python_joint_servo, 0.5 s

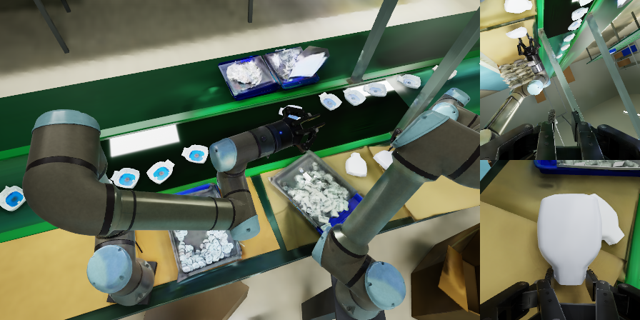R joints 51 -57 84 -96 -82 9, 555 -618 77, -19 34 -92, 76 64 8, 45. L joints 16 -83 116 -207 -75 22, 380 -180 459, 53 -84 -11, 80 45 39, 24. Camera -156 17 1065, 54 2 -84, 5 -100 1
right.servo_j([0.889, -0.994, 1.462, -1.675, -1.435, 0.158])
right.gripper.move(0.045)
left.servo_j([0.284, -1.441, 2.023, -3.612, -1.303, 0.389])
left.gripper.move(0.024)

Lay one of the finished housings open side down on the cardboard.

right.servo_j([0.850, -0.997, 1.465, -1.868, -1.508, 0.261])
right.gripper.move(0.005)
